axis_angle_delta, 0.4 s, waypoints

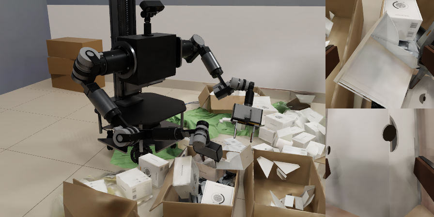R 597 -91 166, -10 46 -88, 99 6 -8, 74. L 733 -29 327, 27 -69 -67, -85 -50 17, 73. Base. Camera 1301 -1250 947, -62 70 -34, 75 66 0

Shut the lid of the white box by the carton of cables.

right position: -0.2 0.0 -0.1; rotation: 0.27 0.76 0.59 0.2
left position: 1.3 -0.5 0.0; rotation: -0.63 -0.50 -0.59 0.1; gripper: 7.4
base: 0.0 0.0 0.0
